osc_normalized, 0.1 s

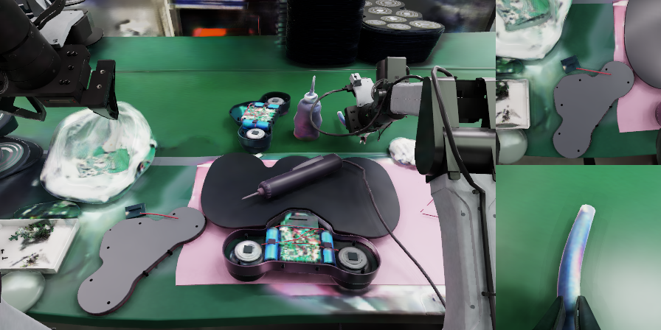R 649 -211 33, 68 24 -69, 32 -95 -2, 9. L 280 263 301, 46 0 -89, 0 -100 0, 98. Camera -116 13 541, 76 4 -64, 3 -100 -3

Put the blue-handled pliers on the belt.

[0.047, 0.013, -0.025, -0.001, -0.009, 0.006, 1.00, 0.000, 0.000, 0.000, 0.000, 0.000, 0.000, -1.00]
